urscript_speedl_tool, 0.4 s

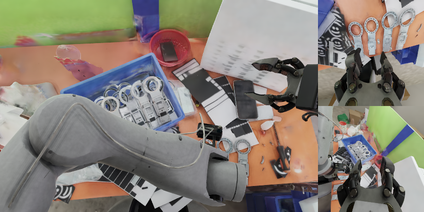R 192 431 194, -90 29 33, 22 -34 91, 56. L 150 743 46, 10 98 19, 98 -7 -18, 52. Camera 851, 0 95 30, 100 0 0

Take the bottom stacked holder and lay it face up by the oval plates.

speedl(in_tool([0.000, 0.000, 0.000, 0.00, 0.00, 0.00]), a=5) # right
rq_move(137) # right
speedl(in_tool([0.001, 0.000, -0.001, 0.00, 0.00, 0.00]), a=5) # left
rq_move(145) # left
